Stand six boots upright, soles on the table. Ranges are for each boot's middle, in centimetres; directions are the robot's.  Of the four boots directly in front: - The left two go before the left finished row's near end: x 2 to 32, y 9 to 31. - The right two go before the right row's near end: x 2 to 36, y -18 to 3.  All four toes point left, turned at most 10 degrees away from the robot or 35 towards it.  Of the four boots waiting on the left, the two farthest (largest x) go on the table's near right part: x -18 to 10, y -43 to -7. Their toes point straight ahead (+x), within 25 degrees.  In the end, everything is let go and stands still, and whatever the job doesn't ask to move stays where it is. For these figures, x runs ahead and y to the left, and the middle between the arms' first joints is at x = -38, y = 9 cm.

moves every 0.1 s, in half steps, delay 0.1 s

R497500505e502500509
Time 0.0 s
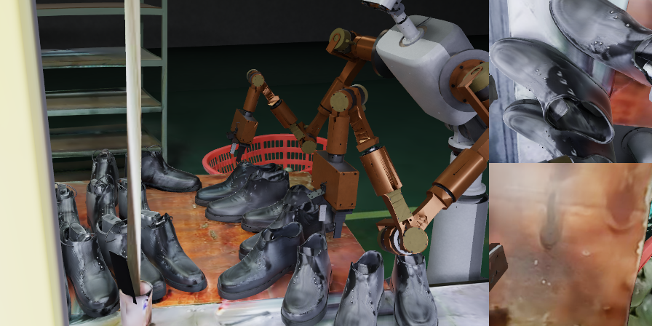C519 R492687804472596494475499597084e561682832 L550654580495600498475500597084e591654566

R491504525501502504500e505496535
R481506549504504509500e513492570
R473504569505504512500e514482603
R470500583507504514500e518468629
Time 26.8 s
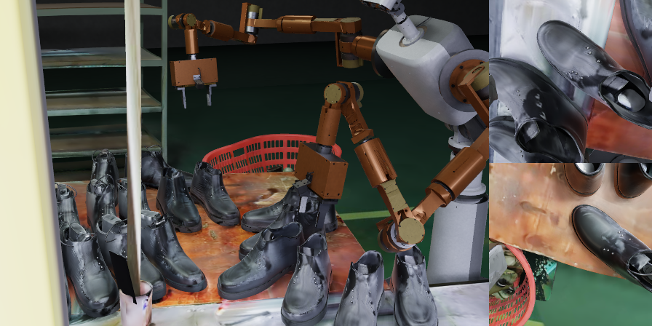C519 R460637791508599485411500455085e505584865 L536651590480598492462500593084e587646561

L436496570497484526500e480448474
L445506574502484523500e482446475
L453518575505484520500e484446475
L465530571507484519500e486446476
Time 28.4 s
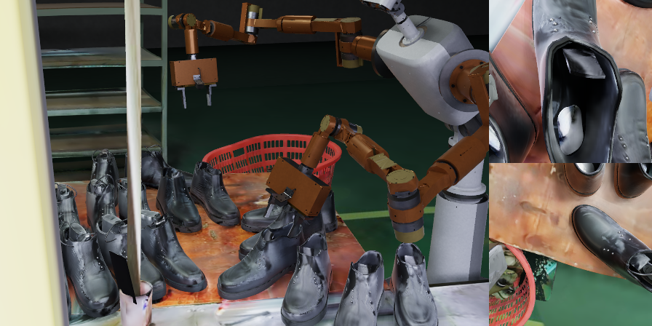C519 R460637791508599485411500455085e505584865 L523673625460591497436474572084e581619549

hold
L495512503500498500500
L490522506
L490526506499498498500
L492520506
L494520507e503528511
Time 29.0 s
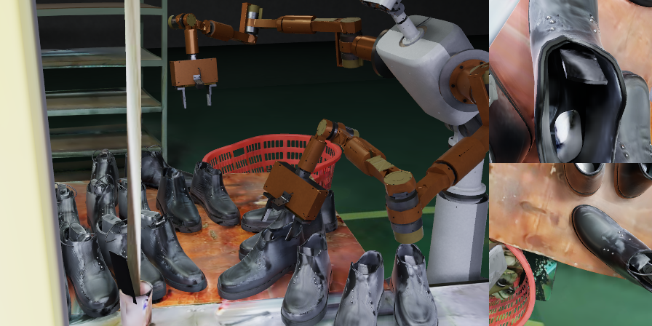C519 R460637791508599485411500455085e505584865 L521677626460592496435475571084e581621551

L497524505e508534510
L498530506
L497530505
L494528507
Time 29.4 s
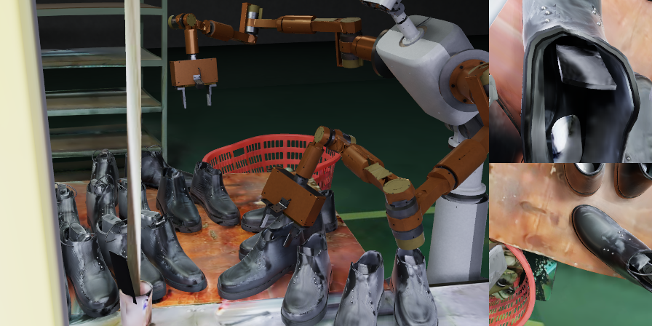C519 R460637791508598485411500455085e505584865 L520683627460592496434475571084e581626552

L497528505
L497528505
L497524505e506524510
L499512504500498500460e506520508
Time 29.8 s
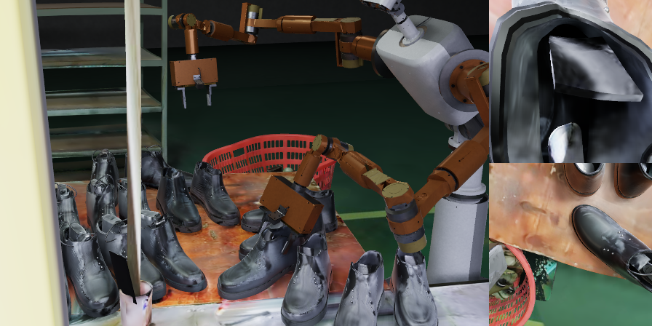C519 R460637791508598485411500455085e505584865 L519688628460592496435475571084e582628554

L501504502500498500460
L500500500500500500460
L500500500502500501460
L499500502502500501460
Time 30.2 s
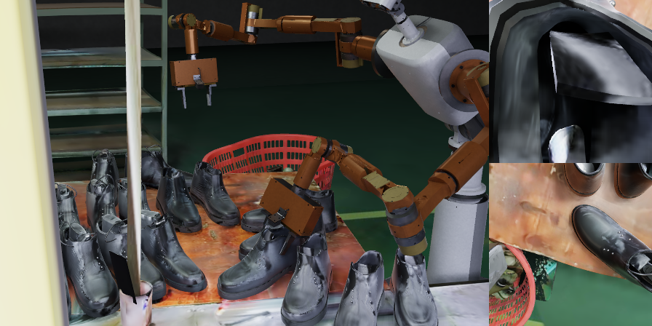C519 R460637791508598485411500455085e505584865 L519689628461592495434475571071e582630554

L499478502
L500456500
L498432499500500500460
L496412501499500502460
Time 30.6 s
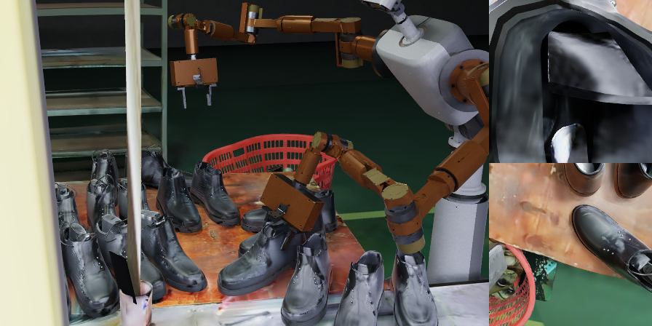C519 R460637791508598485411500455085e505584865 L520682627462592495434476571067e580627554

L495398503499500502460
L498394501500500500460e474468512
L498400524501508502460e467472524
L499412549501514502460
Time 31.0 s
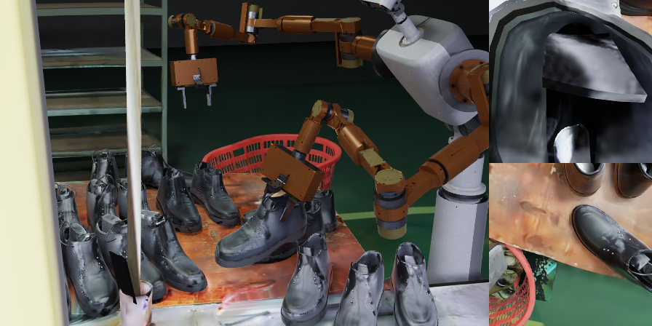C519 R460637791508598485411500455085e505584865 L520661629461592496435476572065e574620557

L499436558500516500490
L498454555500516500490
L500478533500510500490
L497492510e496506509
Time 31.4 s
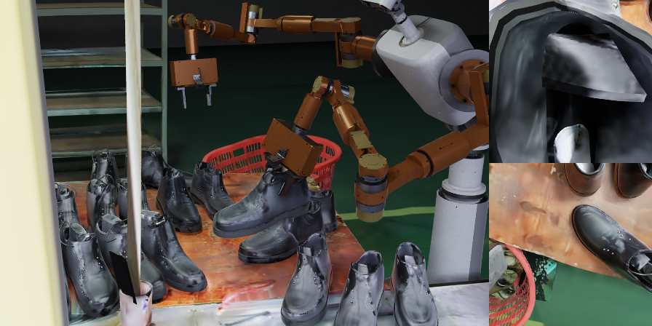C519 R460637791508598485411500455085e505584865 L520651640461592501443475578065e568615563

Le501510502
hold
hold
hold
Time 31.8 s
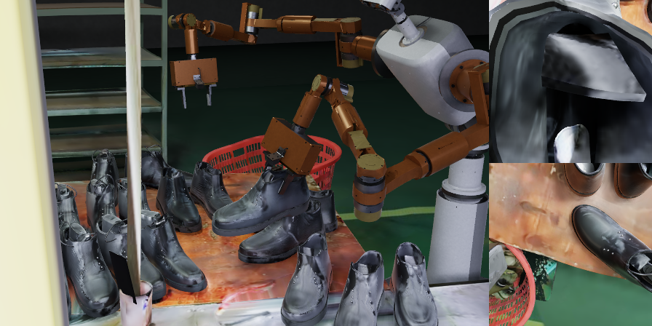C519 R460637791508598485411500455085e505584865 L519651639461592500442476578065e566615566

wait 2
L498500516502502501490e494500509
L491502564502510499490e473492538
L483500626505522495490e447478581
L484496684508530494490e431464618
L492490724505536495490e428448653
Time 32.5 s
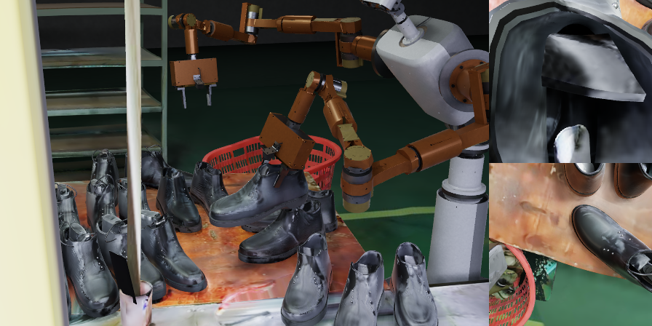C519 R460637791508598485411500455085e505584865 L516652663465593508452475584065e559611581

L509486747503540497490e434434677
L526484753502540499490e452422690
L540484748499538502490e475416694
L551484729498536506490e497418690
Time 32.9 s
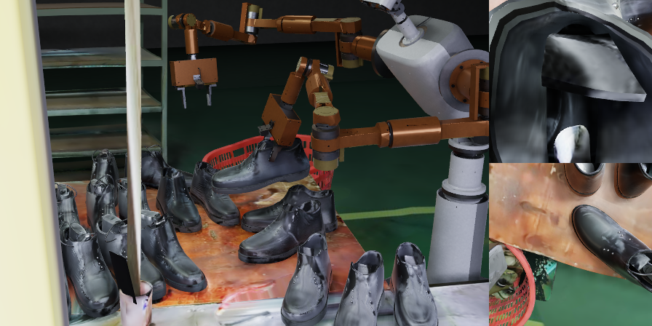C519 R460637791508598485411500455085e505584865 L521649714470594519478474594065e549597617

L556486701498532508490e517426670
L554492663497524510490e528438644
L543494619497518510490e529454609
L529496572498512506490e520474565
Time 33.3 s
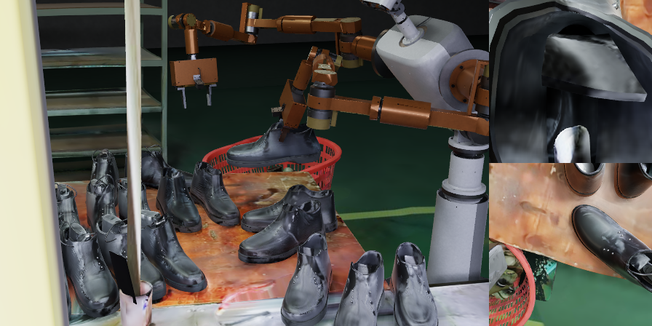C519 R460637791508598485411500455085e505584865 L532648750469592524498474597065e551585645

L509498527e510490525
L503500505
hold
hold
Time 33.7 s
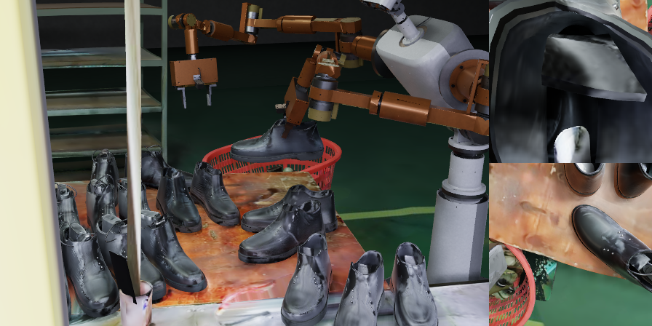C519 R460637791508598485411500455085e505584865 L533648753468592524500475597065e554584653

hold
L494522509499498498490e503510511
L482580530e512534534
L470636550499500498490e522560556
L469660556e532574566
L473640547501500502490e534566561
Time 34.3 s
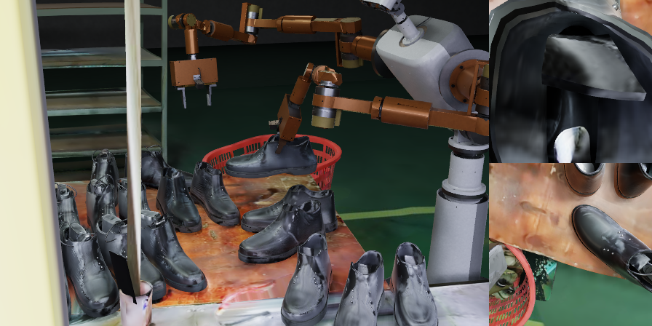C519 R460637791508598485411500455085e505584865 L526672761469592523498476597065e557592660

L485592531e525544540
L494538513e512520518
L499506504
hold
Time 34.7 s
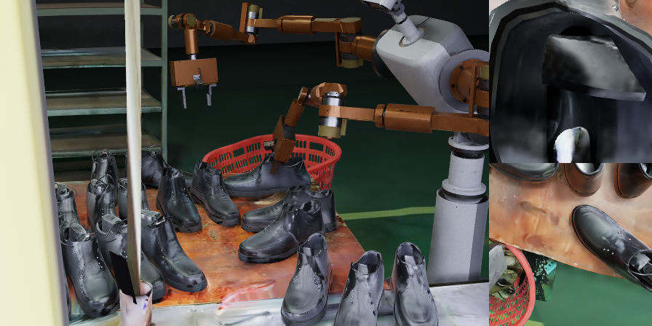C519 R460637791508598485411500455085e505584865 L524683765468592523499475597065e561599666

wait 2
L500512500
L500524500
L502530501
L502520501
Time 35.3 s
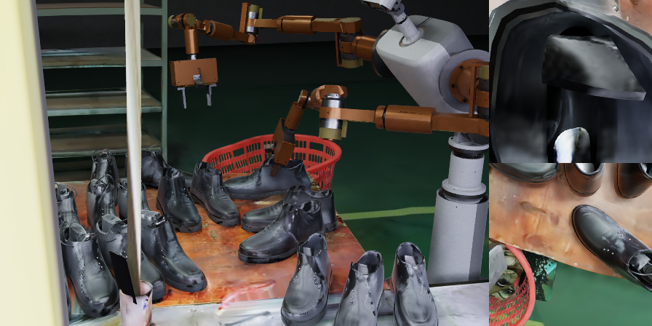C519 R460637791508598485411500455085e505584865 L524686765468592523498475597065e561601667

L500506500500502500520
L500502500500502500520
L500500500500500500513
hold
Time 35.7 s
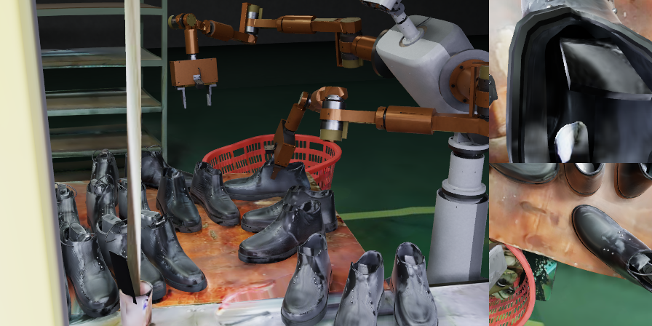C519 R460637791508598485411500455085e505584865 L525687766468592525500474597084e562601667

hold
hold
L500476494
L501454488
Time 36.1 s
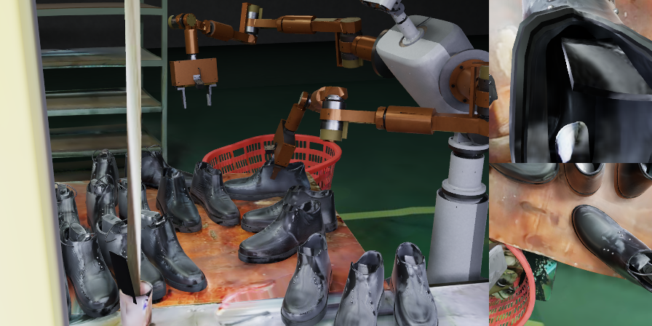C519 R460637791508598485411500455085e505584865 L525686765468592524500475597084e561599666

L497432481
L497422479
L498430477498496499500
L502446476497490497500
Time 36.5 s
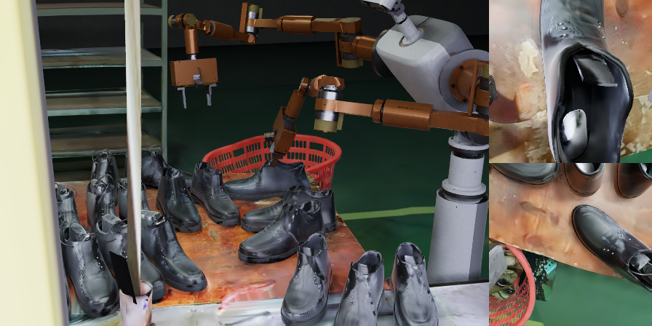C519 R460637791508598485411500455085e505584865 L524671761468592523498475597084e558592662

L501472488499494498500
L499492498
hold
hold
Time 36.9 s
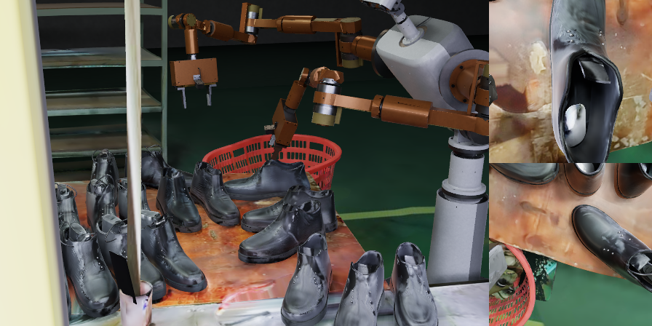C519 R460637791508598485411500455085e505584865 L524667759468592521495476597084e557589659

hold
L501504482499496498500e493502486
L502514430496486491500e478512449
L503524362490474483500e464524401
L506528307487464478500e458536361
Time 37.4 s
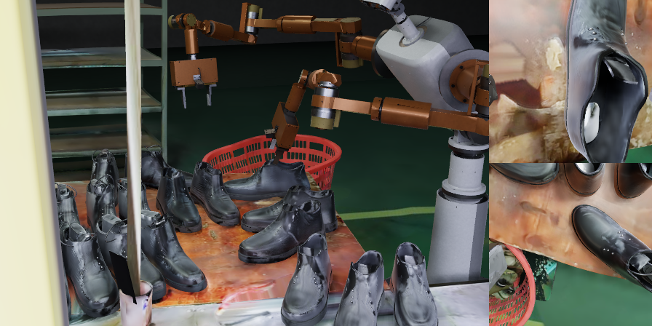C519 R460637791508598485411500455085e505584865 L525670744473595515484480597084e553592648

L516524275485458477500e466544332
L525516256484456481500e480548317
L534508263485456488500e498548320
L536502288486462492500e513542340
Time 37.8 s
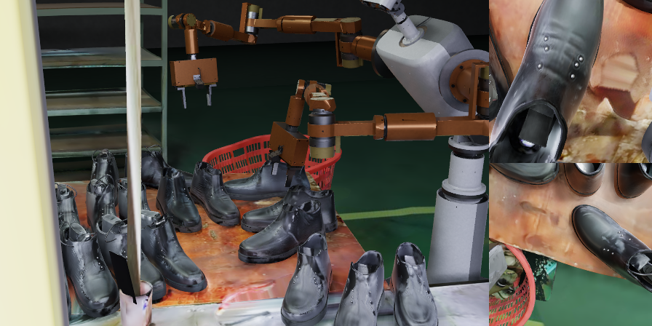C519 R460637791508598485411500455085e505584865 L530673695484599497452495587084e549600616

L532496333488472497500e519532373
L521496398494482498500e517520422
L508500461498492499500e508508469
L502500492
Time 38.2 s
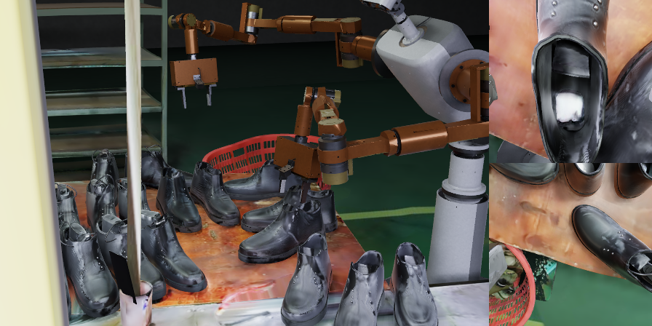C519 R460637791508598485411500455085e505584865 L535673671487598489439501580084e551605596

hold
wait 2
L499512502
L499524504
L501530504
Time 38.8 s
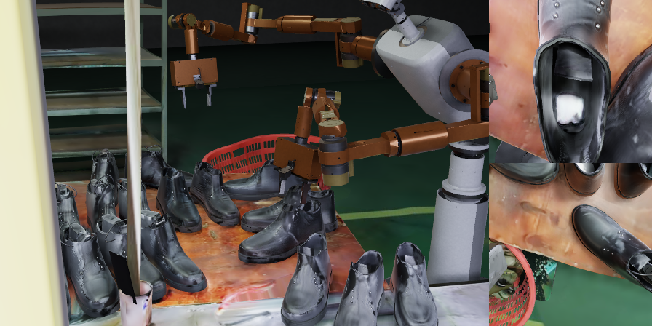C519 R460637791508598485411500455085e505584865 L535675672486598489440500580084e551606596

L501522504
L499520502
L500526500
L500530500
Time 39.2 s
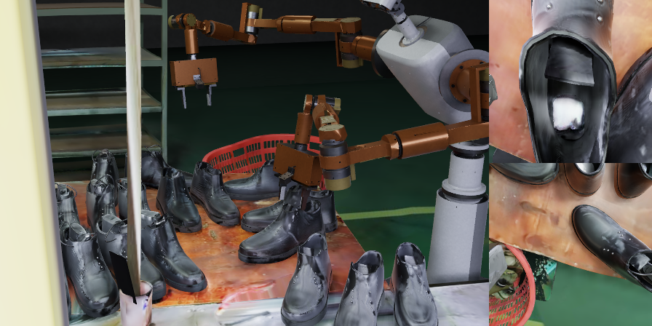C519 R460637791508598485411500455085e505584865 L535680672486598489440500580084e552609597

L500530500
L500528500
L501528498
L500528500
